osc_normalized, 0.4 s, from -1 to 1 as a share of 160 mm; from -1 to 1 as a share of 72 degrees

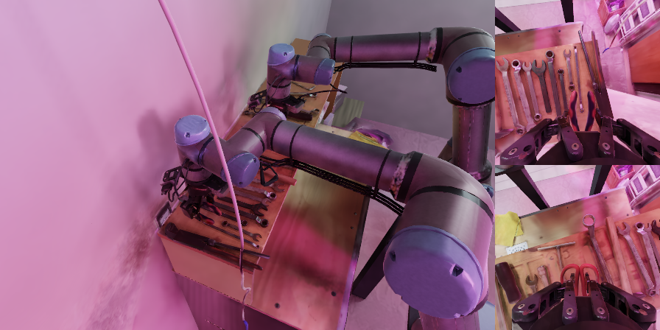R 641 -102 359, 0 0 -100, 30 95 0, 24. L 718 292 361, 4 -1 -100, 16 99 0, 59. Camera 405 698 1092, 27 -62 -74, -92 -40 0

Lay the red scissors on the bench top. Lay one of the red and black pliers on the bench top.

[-0.358, -0.183, 0.009, 0.000, -0.003, -0.245, 0.99, -0.424, -0.111, 0.005, 0.001, 0.001, -0.250, 0.57]
